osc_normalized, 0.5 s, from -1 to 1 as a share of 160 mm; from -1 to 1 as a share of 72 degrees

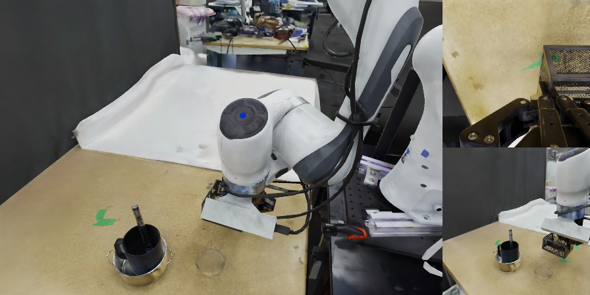R 389 150 111, 0 -33 -94, 100 -6 2, 4. Camera 324 585 622, 23 -77 -59, -96 -29 0

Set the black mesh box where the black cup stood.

[0.051, 0.469, -0.262, 0.002, -0.002, -0.001, 1.00]
